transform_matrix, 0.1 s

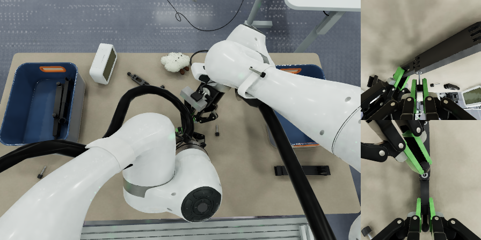R 537 -56 20, -47 46 -75, 70 71 -1, 14. L 486 -20 68, 58 5 -82, -7 100 1, 12. Camera 300 3 717, 33 -4 -94, -2 -100 3
right matrix: -0.529 0.704 -0.474 0.537 0.535 0.710 0.458 -0.056 0.659 -0.011 -0.752 0.020; gripper: 0.014
left matrix: -0.815 -0.067 0.576 0.486 -0.047 0.998 0.049 -0.020 -0.578 0.012 -0.816 0.068; gripper: 0.012

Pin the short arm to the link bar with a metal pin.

right matrix: -0.528 0.704 -0.474 0.537 0.536 0.710 0.457 -0.056 0.659 -0.012 -0.752 0.020; gripper: 0.000
left matrix: -0.815 -0.065 0.576 0.486 -0.047 0.998 0.046 -0.020 -0.577 0.010 -0.816 0.061; gripper: 0.000
